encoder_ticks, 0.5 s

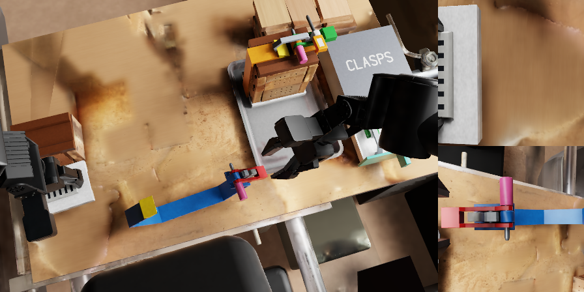R joints -92 -82 120 -124 -36 13 44, 311 -210 114, -4 61 -79, 100 7 0, 42. L joints -95 49 -123 -96 -26 -35 -51, 396 239 51, -1 1 -100, -5 100 1, 83. Camera 118 -40 932, 30 -8 -95, -27 -96 0
999,1117,3416,641,1643,2196,2552,42,970,2609,646,957,1754,1654,1464,83

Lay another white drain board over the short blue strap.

999,1117,3416,641,1643,2196,2552,42,957,2448,704,884,1914,1833,1336,42
